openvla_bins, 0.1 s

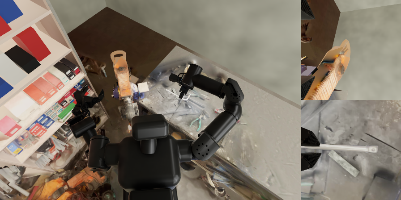R 235 -28 1287, -4 42 91, 48 -79 38, 12. L -367 -85 1150, 22 -70 68, 97 21 -10, 103. Camera 1185, 0 -48 -88

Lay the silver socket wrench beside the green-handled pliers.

133 132 126 125 111 91 0 128 128 128 128 128 128 255
